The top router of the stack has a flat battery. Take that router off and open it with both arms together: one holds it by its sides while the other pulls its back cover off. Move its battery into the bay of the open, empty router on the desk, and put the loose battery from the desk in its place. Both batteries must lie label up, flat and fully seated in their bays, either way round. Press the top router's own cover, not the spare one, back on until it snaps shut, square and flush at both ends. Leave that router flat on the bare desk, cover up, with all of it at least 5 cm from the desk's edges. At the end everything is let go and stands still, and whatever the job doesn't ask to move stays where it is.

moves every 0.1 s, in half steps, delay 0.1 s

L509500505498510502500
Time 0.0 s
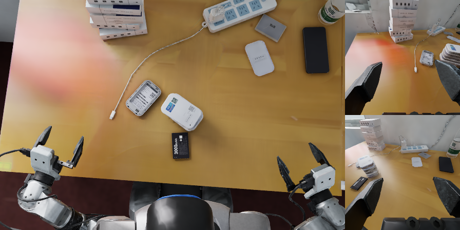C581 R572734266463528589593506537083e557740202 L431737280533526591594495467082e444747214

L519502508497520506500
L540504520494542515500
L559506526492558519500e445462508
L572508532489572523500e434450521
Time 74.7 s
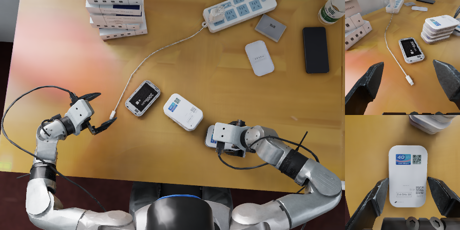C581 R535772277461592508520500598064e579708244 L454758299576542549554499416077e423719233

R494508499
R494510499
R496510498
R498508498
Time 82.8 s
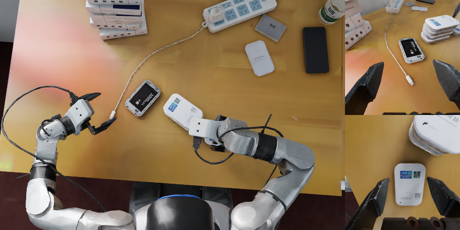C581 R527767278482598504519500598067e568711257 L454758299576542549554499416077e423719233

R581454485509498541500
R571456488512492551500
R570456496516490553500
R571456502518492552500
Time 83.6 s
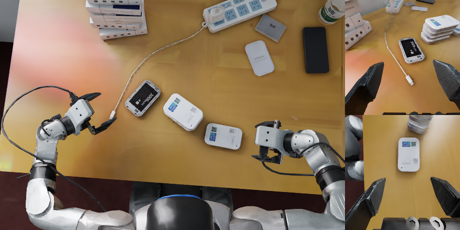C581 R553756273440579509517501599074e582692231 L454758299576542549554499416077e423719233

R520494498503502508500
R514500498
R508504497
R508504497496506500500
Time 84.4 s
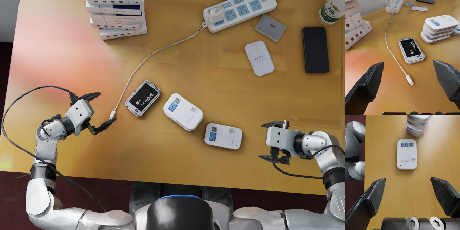C581 R556754273436576511518500598074e582692231 L454758299576542549554499416077e423719233

R504502500
hold
hold
hold
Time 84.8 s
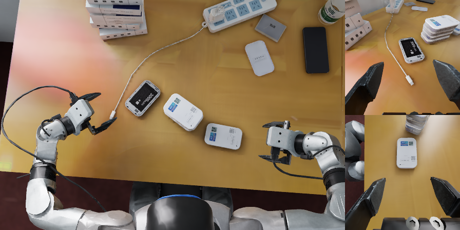C581 R557755273436576512519501598074e582692231 L454758299576542549554499416077e423719233

hold
hold
hold
hold
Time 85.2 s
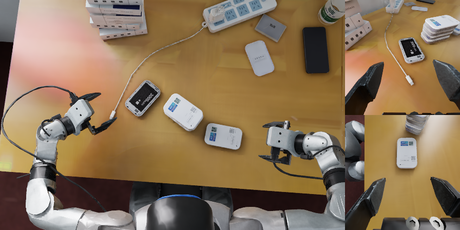C581 R557755273436576512519501598074e582692231 L454758299576542549554499416077e423719233

hold
hold
hold
hold
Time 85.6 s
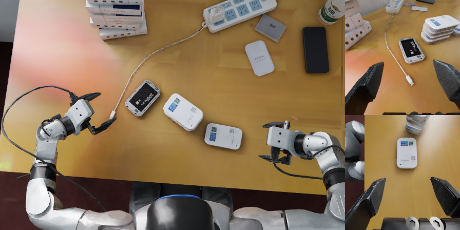C581 R557755273436576511519501598074e582692231 L454758299576542549554499416077e423719233

hold
hold
hold
hold
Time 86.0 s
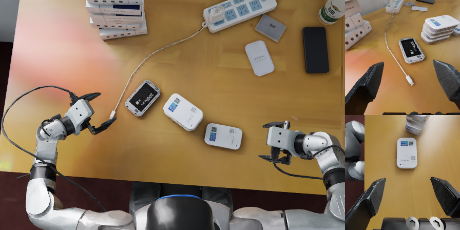C581 R557755273436576511519501598074e582692231 L454758299576542549554499416077e423719233

done
